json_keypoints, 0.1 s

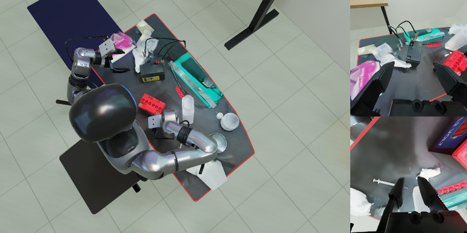R 156 -37 52, -4 2 -100, 56 83 -1, 27. L 164 279 173, 76 -31 -57, -34 -94 5, 82. Camera 70 -182 905, 15 19 -97, 78 -62 0
{"right": {"points": [161.0, -39.1, 171.8, 143.3, -56.3, 52.0, 169.5, -17.4, 51.8]}, "left": {"points": [73.2, 315.6, 241.4, 147.2, 231.0, 175.4, 181.7, 326.6, 169.9]}}

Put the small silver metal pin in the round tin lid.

{"right": {"points": [159.8, -39.8, 164.7, 141.5, -57.4, 45.1, 167.7, -19.2, 44.5]}}
